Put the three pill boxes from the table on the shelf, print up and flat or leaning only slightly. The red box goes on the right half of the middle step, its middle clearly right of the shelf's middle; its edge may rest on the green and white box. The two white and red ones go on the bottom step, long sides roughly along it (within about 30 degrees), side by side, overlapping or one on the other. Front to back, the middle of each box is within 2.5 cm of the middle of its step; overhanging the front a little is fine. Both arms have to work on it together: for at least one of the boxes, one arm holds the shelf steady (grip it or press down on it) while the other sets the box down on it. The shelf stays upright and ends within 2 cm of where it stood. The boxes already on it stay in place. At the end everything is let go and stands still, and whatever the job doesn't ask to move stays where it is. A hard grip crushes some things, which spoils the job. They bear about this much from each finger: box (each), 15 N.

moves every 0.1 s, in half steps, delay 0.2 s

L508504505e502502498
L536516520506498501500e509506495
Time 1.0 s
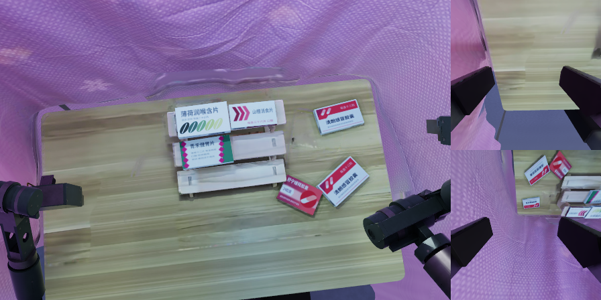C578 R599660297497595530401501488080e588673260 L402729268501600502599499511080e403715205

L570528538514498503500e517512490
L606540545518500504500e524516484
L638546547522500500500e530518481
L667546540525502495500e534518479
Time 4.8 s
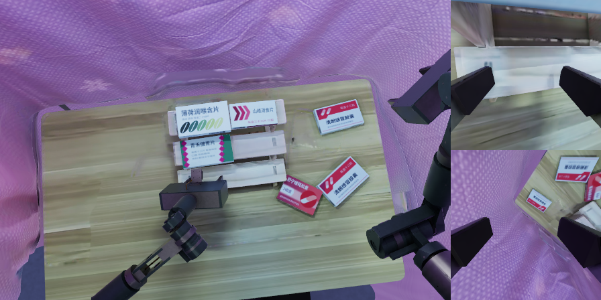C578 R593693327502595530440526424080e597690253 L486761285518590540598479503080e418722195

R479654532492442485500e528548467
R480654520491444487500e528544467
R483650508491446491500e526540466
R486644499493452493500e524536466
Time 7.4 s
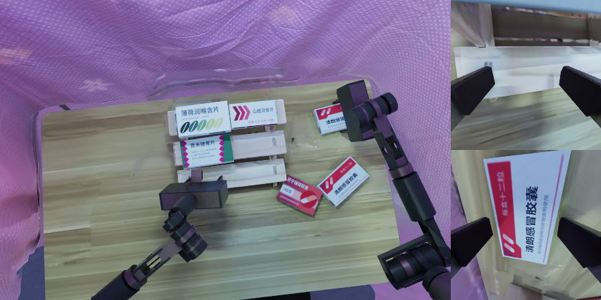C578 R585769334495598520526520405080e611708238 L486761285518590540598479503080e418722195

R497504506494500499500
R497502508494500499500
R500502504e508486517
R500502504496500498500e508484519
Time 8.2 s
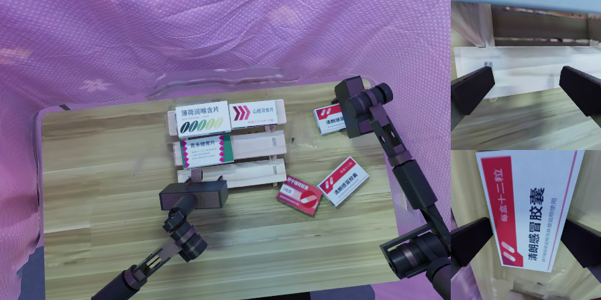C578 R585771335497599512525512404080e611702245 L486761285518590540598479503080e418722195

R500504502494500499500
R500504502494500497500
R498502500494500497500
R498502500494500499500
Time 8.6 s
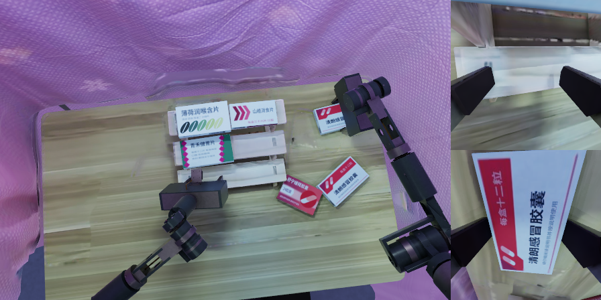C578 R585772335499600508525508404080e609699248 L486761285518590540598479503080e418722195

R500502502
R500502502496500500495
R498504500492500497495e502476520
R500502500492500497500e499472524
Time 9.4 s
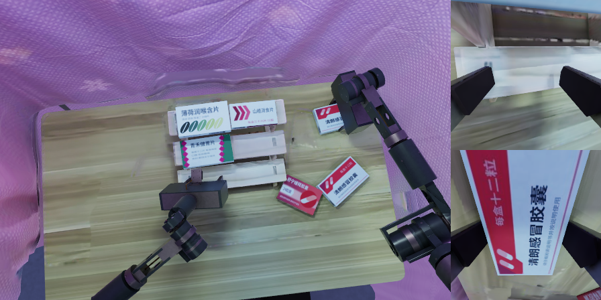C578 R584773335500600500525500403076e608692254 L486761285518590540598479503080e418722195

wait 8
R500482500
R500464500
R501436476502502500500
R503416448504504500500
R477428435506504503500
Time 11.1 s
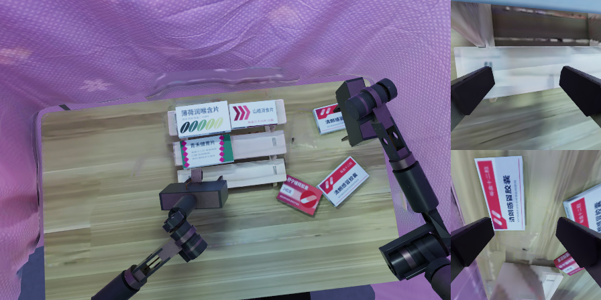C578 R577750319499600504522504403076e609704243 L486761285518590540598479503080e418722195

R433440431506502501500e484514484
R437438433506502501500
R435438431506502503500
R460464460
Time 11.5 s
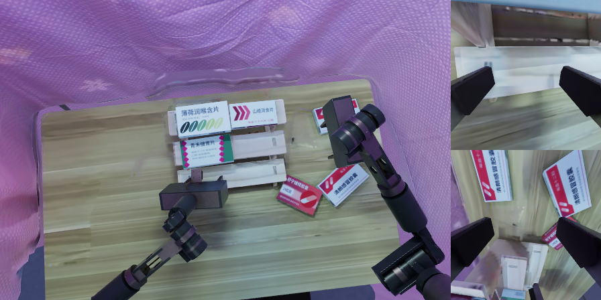C578 R564737305499600508520508402076e604708238 L486761285518590540598479503080e418722195

R487492489e504498502
Re513498507
hold
hold
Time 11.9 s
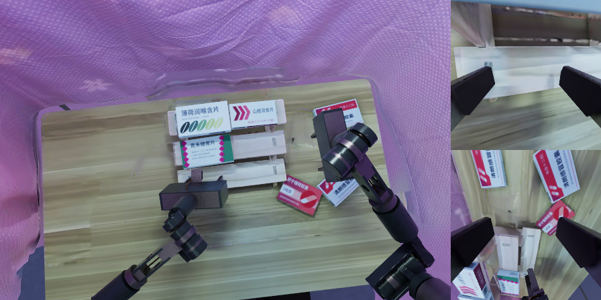C578 R558733299498599510519510402076e600709236 L486761285518590540598479503080e418722195

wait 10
R500500500500500500495
R500500500500500500495
hold
hold
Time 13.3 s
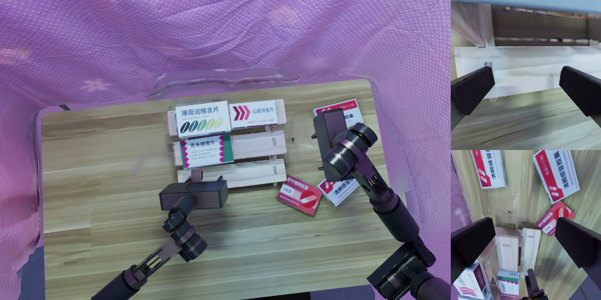C578 R559733299499599510519510402072e601709237 L486761285518590540598479503080e418722195

hold
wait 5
R500500500500500500508
R500500500500500500508
hold
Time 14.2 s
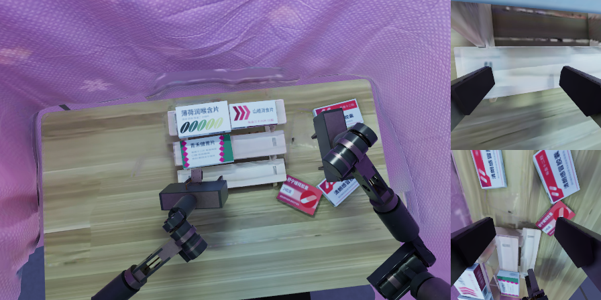C578 R559733299499599510519510402077e601709237 L486761285518590540598479503080e418722195

hold
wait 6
R500500502500500500495
R500500500500500500495
hold
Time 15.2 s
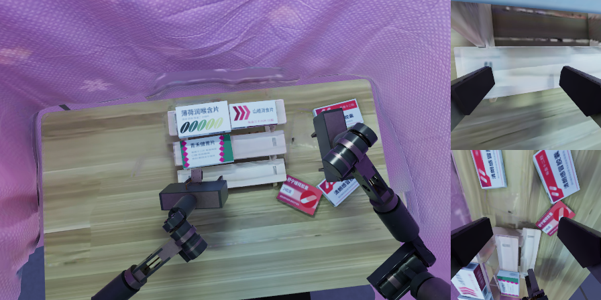C578 R559733299498599510519510402077e601709237 L486761285518590540598479503080e418722195

hold
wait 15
R500500502500500500494
R500500500500500500494
hold
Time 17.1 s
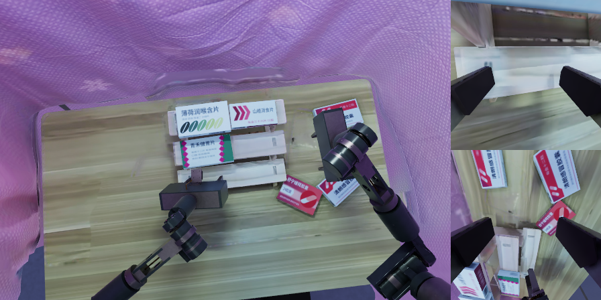C578 R558732300498599510519510402072e601709237 L486761285518590540598479503080e418722195

hold
hold
hold
R500500500500500500508
R500500500500500500508
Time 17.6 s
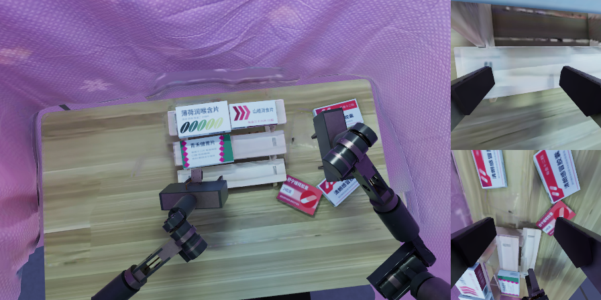C578 R558732300498599510519510402071e601709237 L486761285518590540598479503080e418722195

hold
hold
hold
hold
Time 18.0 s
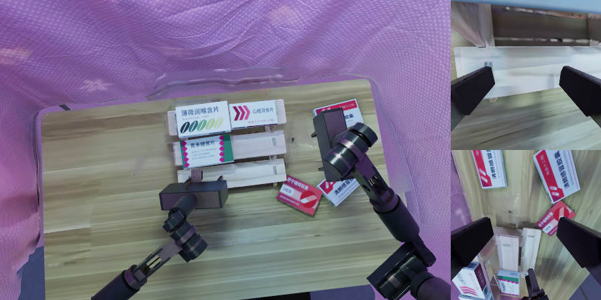C578 R558732300498599510519510402078e601709237 L486761285518590540598479503080e418722195

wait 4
R505508513e502500502
R516526540502498502500e508498503
R534550574504498502500e514498503
R556570596506498503500e520498504
R575582604508496503500e522498504
R588586600508496501500e522498504
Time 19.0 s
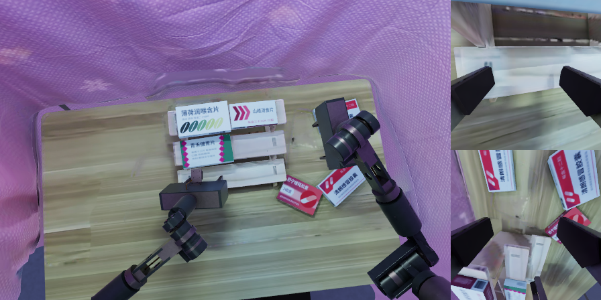C578 R564742313495599513521514403078e604709237 L486761285518590540598479503080e418722195

R590580584506496501500e520496504
R576564560506496501500e516498504
R549540533e512500501
R521516510e504500500
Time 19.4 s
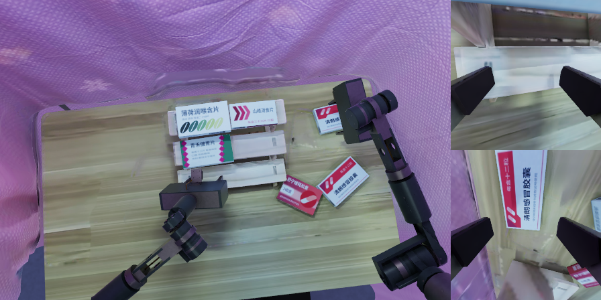C578 R581759332494598519524520405078e607708238 L486761285518590540598479503080e418722195

R506502503
hold
hold
hold
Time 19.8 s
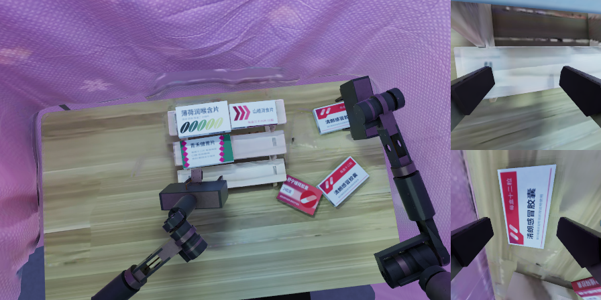C578 R584761333494598519524520405078e608708238 L486761285518590540598479503080e418722195

hold
R500512502
R502520504
R502522502
R502520502
R502516500
R502514500e518500502
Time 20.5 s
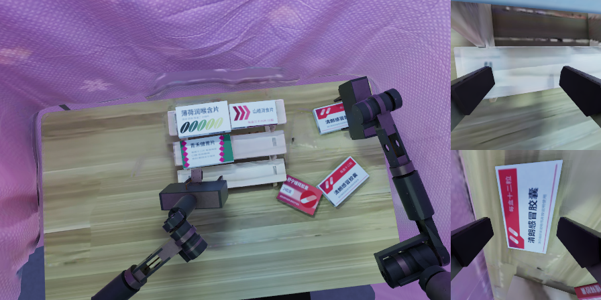C578 R584764334494598520524521405078e609708238 L486761285518590540598479503080e418722195

R500514500e520500502
R504514500
R500512502
R500510504
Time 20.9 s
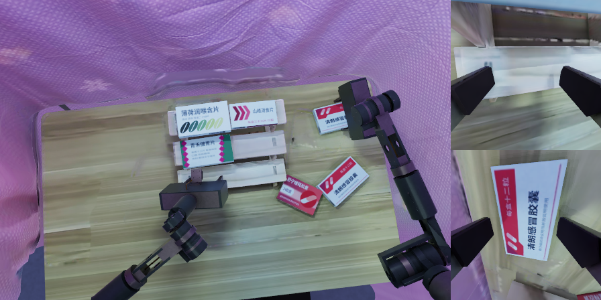C578 R585767335494598520525521405078e611708239 L486761285518590540598479503080e418722195

R500508504498500498500
R500506504496500498500
R497504506494500499500
R497502506494500499500
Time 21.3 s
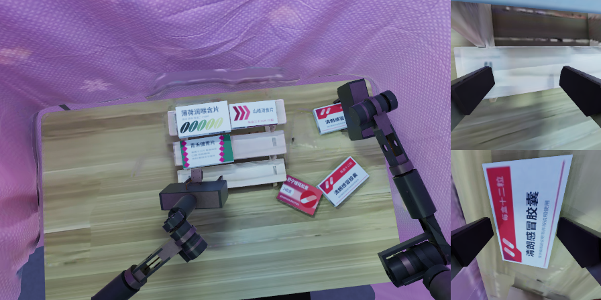C578 R586769335496598518525519405078e611707240 L486761285518590540598479503080e418722195

R497500506
R500502504496500498500e508486517
R500504502492500497500e506480523
R502502504492500497500
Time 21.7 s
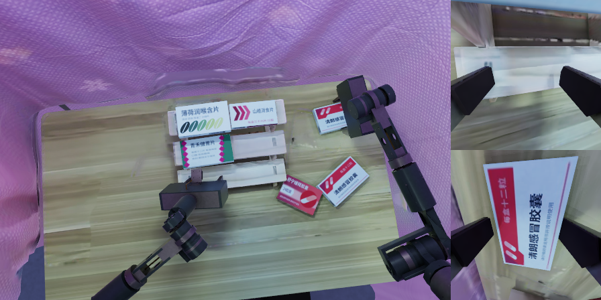C578 R584770335496599514525515404078e610704243 L486761285518590540598479503080e418722195

R500502504
R500502502496500500500
R500504500494500499500
R498504502494500497500
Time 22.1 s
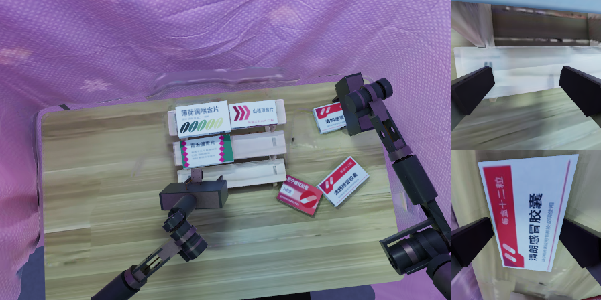C578 R585771336498599510525510404078e610700247 L486761285518590540598479503080e418722195

R498504500494500497500
R500504500494500499500
R500502502494500499500e502480518
R500502502494500497495e502476520
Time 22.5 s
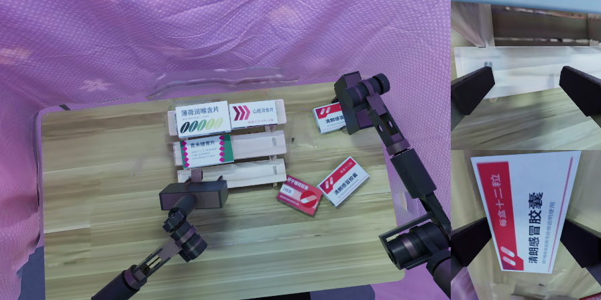C578 R585772336499600505525506403078e609697250 L486761285518590540598479503080e418722195

R502504500494500497495
R502504500492500497500
hold
hold
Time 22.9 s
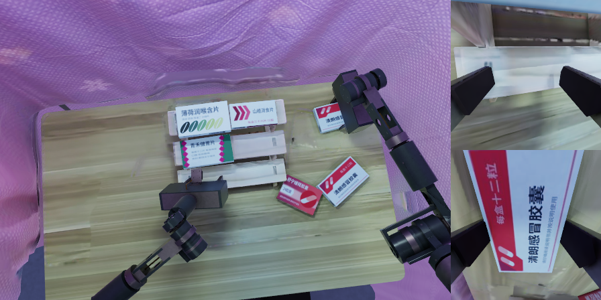C578 R585773336500600500525500403075e608693253 L486761285518590540598479503080e418722195

hold
hold
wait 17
R500500498500500500506
R500500500500500500506
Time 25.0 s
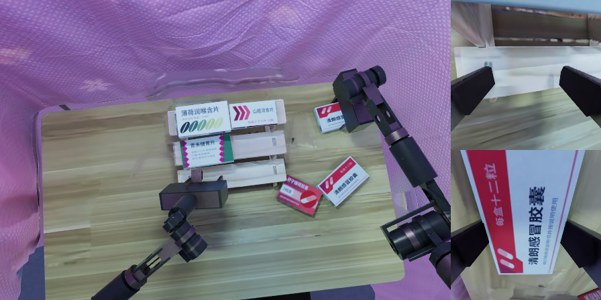C578 R585773336501600500525500403074e607691254 L486761285518590540598479503080e418722195

hold
hold
hold
hold
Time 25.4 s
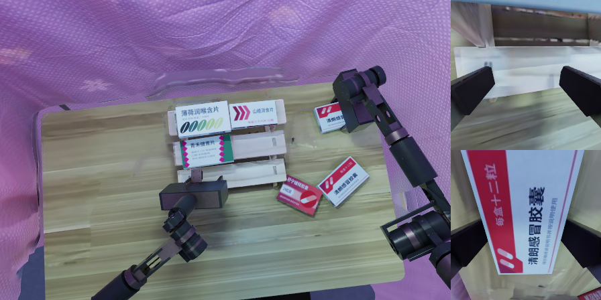C578 R585773336501600500525500403079e607691254 L486761285518590540598479503080e418722195

R500500500500500500495
R500500500500500500495
R500500500500500500495
R500500500500500500495
hold
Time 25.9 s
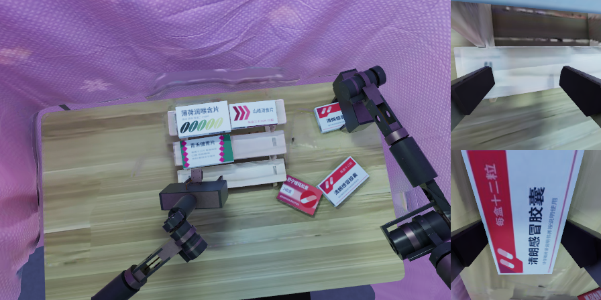C578 R585773336501600500525500403075e607691254 L486761285518590540598479503080e418722195

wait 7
R500502500
R500504500
R500504500
hold
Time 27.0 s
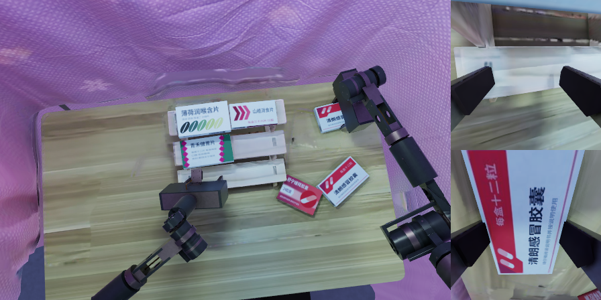C578 R585773336501600500525500403072e607691254 L486761285518590540598479503080e418722195

hold
hold
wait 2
R500502500500500500507
R500502500500500500507
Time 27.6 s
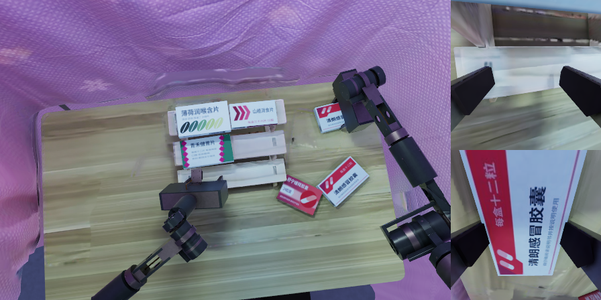C578 R585773336501600500525500403072e607691254 L486761285518590540598479503080e418722195

hold
hold
hold
hold
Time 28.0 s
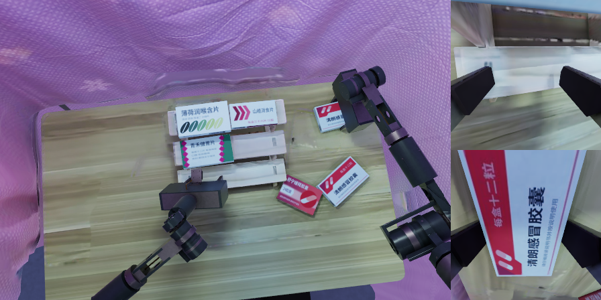C578 R585773336501600500525500403078e607691254 L486761285518590540598479503080e418722195

R500500500500500500495
R500500500500500500495
R498500500500500500495
R500500500500500500495
R500500500500500500495
hold
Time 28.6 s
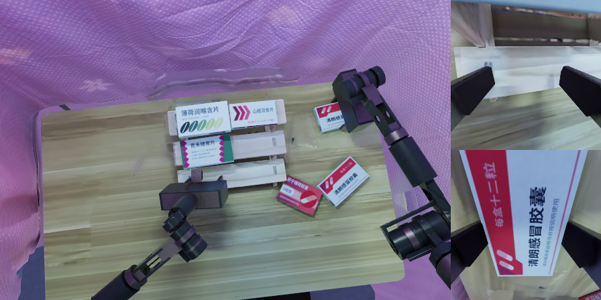C578 R585773336501600500525500403073e607691254 L486761285518590540598479503080e418722195

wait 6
R500482500
R500464500
R503436474504502500500
R503416448506504503500
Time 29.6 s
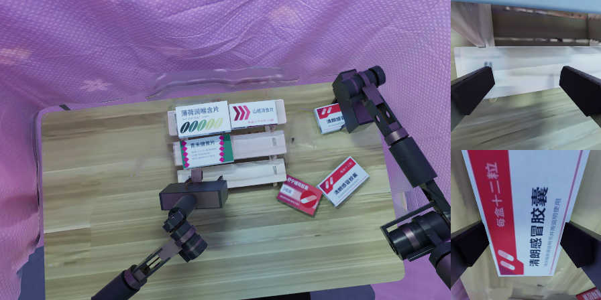C578 R585770336501600499526499403072e608694252 L486761285518590540598479503080e418722195

R487428428506504503500
R468438420506504501500
R459442415506502503500
R456440417506502503500
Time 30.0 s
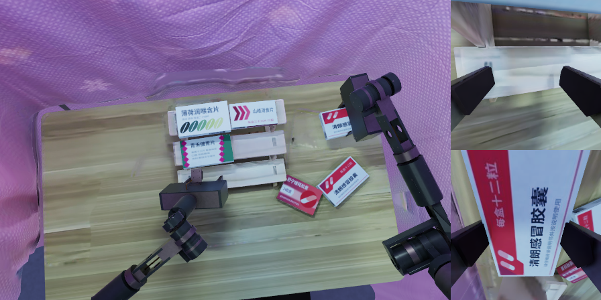C578 R582754322500600503522503403072e611703244 L486761285518590540598479503080e418722195

R456440417506504503500e494530463
R454440417506502503500e493524469
R460440417506502501500
R458440417506504501500
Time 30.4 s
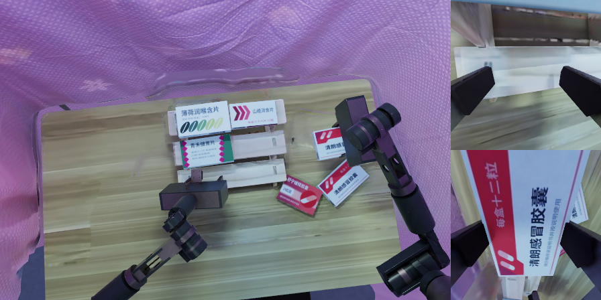C578 R573740304499600507520507402072e608711235 L486761285518590540598479503080e418722195

R473466453
R489492489
hold
hold
